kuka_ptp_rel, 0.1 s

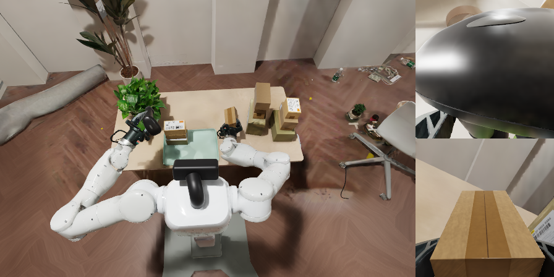R joints -39 -54 -6 -79 58 0 -58, 586 -181 67, 95 -11 -28, 3 -89 45, 72. L joints 137 -21 -116 -118 -4 -23 10, 445 263 345, 84 -53 10, -20 -49 -84, 49. Camera -199 -46 1256, 49 1 -87, 0 -100 -2

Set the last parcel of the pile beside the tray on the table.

R: PTP_REL {A1 1.73, A2 -0.44, A3 -2.18, A4 -1.13, A5 -1.31, A6 7.28, A7 -1.79}
R: GRIP(31.9)
L: GRIP(4.6)
